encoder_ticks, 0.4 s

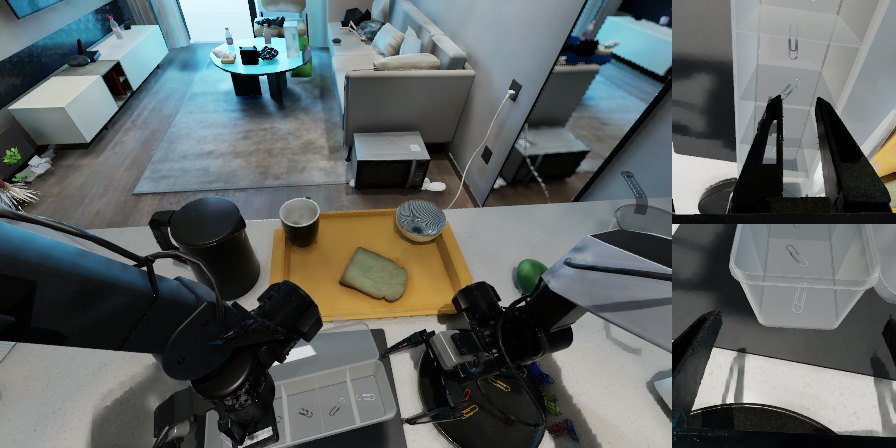R joints 17 139 -64 -10 63 -82, 306 -73 48, -20 90 -38, 98 21 1, 95. L joints -40 114 -62 24 12 -148, 259 135 100, 0 -1 -100, 94 34 0, 19. Camera 170 37 573, 68 -1 -74, 0 -100 0
2240,3625,1321,1938,2766,1117,95,1593,3340,1347,2316,2189,359,19

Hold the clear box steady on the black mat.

2289,3654,1328,1826,2743,1207,95,1592,3340,1346,2317,2189,359,18
